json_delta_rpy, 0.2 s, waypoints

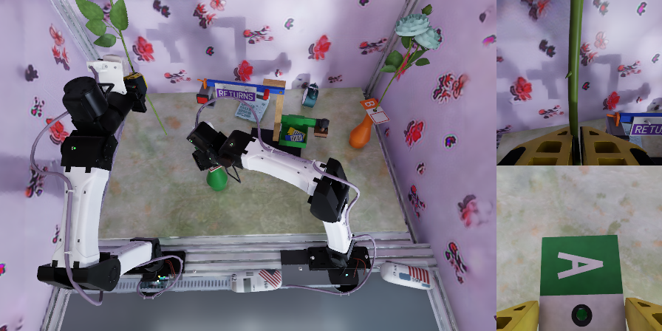R 293 107 210, 53 34 -78, 52 -85 -1, 57. L 352 254 478, 97 -21 -11, -21 -98 0, 4. Camera -188 -22 942, 51 1 -86, -2 -100 -2

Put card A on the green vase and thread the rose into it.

{"right": {"position": {"x": -1.5, "y": -1.3, "z": -0.8}, "rotation": {"roll": -0.8, "pitch": 0.6, "yaw": 0.1}, "grip": 0.49}, "left": {"grip": 0.00}}
